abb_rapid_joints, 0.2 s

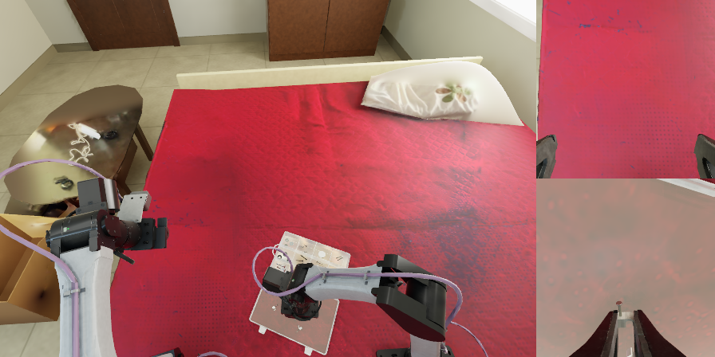R joints 63 111 66 -46 0 73, 149 -21 20, -1 -2 -100, -18 -98 2, 10. L joints 13 75 91 -80 7 11, 273 353 317, 46 -1 -89, 0 -100 1, 90. Camera -67 56 907, 64 -1 -76, -6 -100 -3
T_ROB_R: MoveAbsJ [62.9,111.4,65.8,-45.7,-0.2,73.0], vmax, fine, tool0;
T_ROB_R: g_MoveTo 9.7;
T_ROB_L: MoveAbsJ [13.1,74.8,91.1,-79.8,6.9,11.5], vmax, fine, tool0;
T_ROB_L: g_MoveTo 89.6;

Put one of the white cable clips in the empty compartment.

T_ROB_R: MoveAbsJ [62.8,110.2,67.1,-48.0,-0.5,72.8], vmax, fine, tool0;
T_ROB_R: g_MoveTo 3.4;
